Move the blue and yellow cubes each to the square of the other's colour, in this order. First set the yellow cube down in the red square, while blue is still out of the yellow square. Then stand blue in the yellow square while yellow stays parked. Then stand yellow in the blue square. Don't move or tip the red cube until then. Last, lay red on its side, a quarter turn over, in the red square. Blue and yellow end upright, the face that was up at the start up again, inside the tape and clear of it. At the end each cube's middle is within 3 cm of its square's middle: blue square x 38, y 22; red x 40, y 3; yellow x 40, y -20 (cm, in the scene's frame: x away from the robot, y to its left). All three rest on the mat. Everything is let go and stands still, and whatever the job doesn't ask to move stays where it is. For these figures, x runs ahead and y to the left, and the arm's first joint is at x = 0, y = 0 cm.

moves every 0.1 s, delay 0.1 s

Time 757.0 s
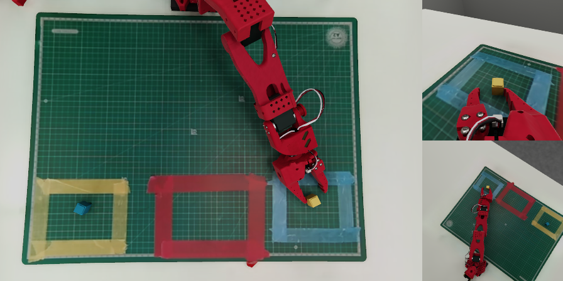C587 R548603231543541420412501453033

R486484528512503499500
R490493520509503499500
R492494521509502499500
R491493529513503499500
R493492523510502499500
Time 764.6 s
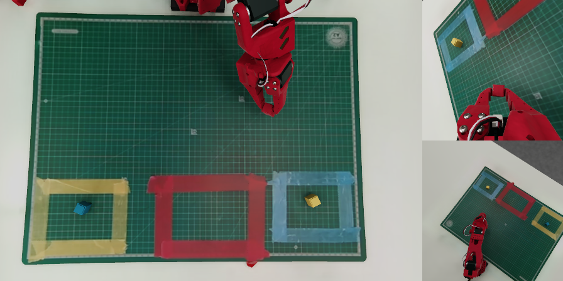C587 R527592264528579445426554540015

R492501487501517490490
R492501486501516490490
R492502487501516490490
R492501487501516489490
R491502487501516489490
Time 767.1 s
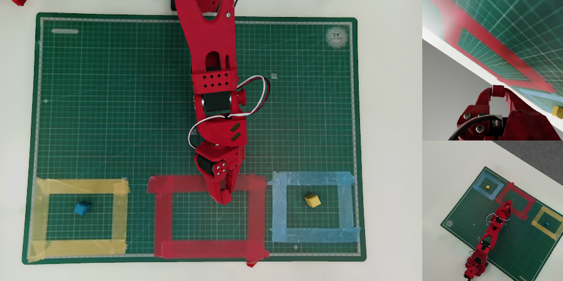C587 R505595229509552415582545536015

R491508488498512485490
R491509488497511485490
R492510488497511485490
R495507493499506491490
R496508495499505492490
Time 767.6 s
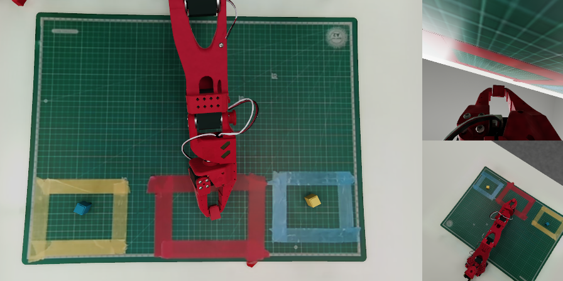C587 R501598224506546412595525520015

R496509495498506490490
R495511495499506491490
R497507497499504494490
R498507499500502497490
R499509500
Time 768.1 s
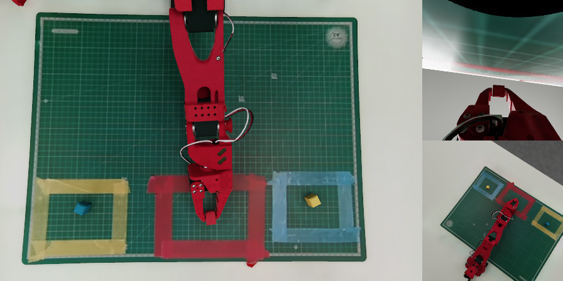C587 R500601221505543410599512511015

R499511500501501498490
R499510499
R499508500
R499505500
R500503501
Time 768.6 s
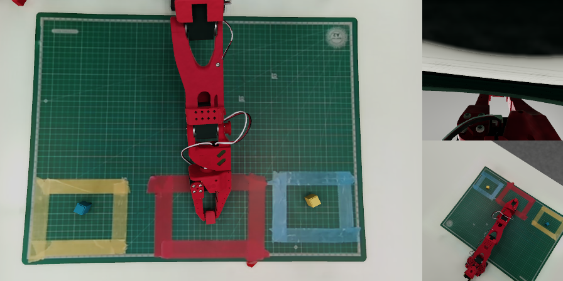C587 R500603221505543410599510510015

R499503501
R499504501
R499503501
R500503501
R500502501
R500502501
hold
R502501500500500499520
R505501501500499500520
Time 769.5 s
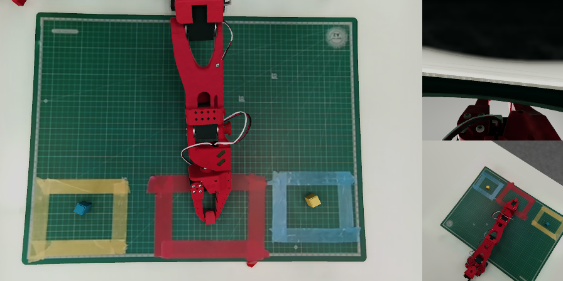C587 R500604221505543410599510510017

R504495506500499500516
R503485510499499500505
R502476518
R502469523
R501469525
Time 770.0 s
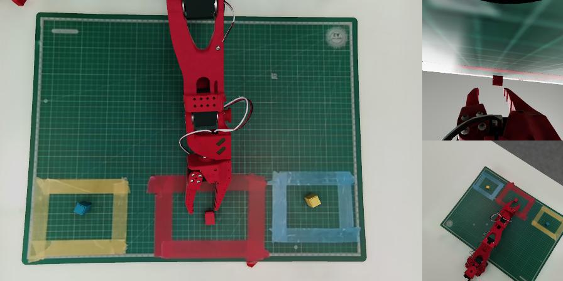C587 R500598226505543410599509510034

R501471525
R502484515
R503496505
R503500501
R502500501
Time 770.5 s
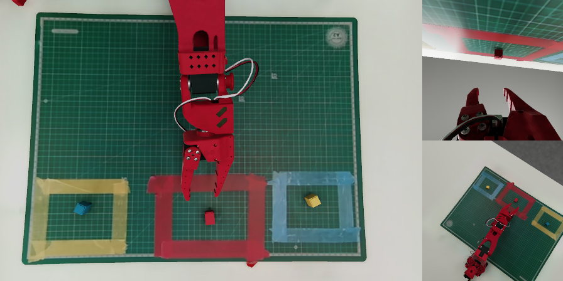C587 R499588233505540409599509509034

R502500501
R503500501
R502501501
hold
hold
hold
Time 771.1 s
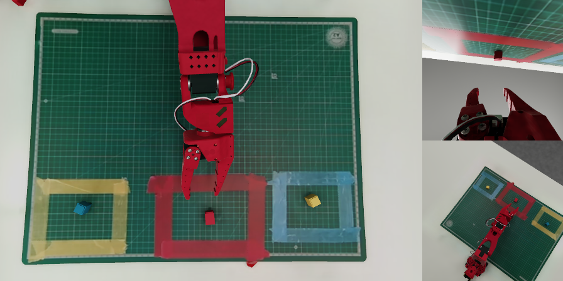C587 R499588233505541409599509510034

hold
hold
hold
hold
hold
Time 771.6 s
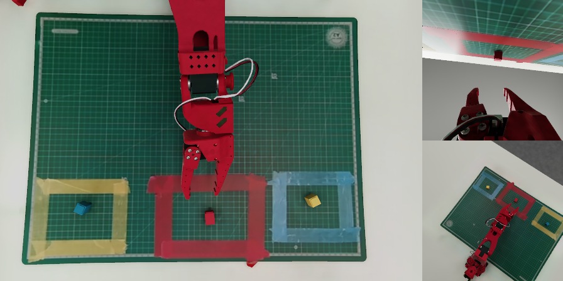C587 R499588233505541409599509510034

hold
hold
hold
hold
hold
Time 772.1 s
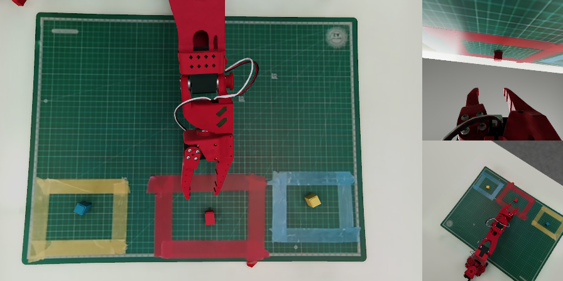C587 R499588233505541409599509510034

done
